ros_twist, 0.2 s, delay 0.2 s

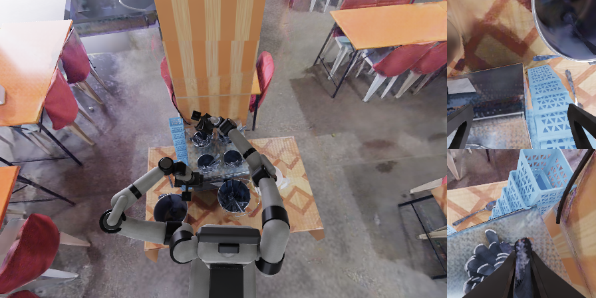R 600 170 348, 15 70 -70, 99 -12 9, 13. L 307 188 268, 1 1 -100, -2 100 1, 89. Camera -121 23 1398, 50 0 -87, 4 -100 2

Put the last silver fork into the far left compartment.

right_twist: {linear: {x: 0.004, y: -0.015, z: -0.042}, angular: {x: 0.01, y: 0.02, z: -0.01}}
right_gripper: {position: 0.007}
left_twist: {linear: {x: 0.000, y: 0.000, z: 0.000}, angular: {x: 0.00, y: 0.00, z: 0.00}}
left_gripper: {position: 0.090}
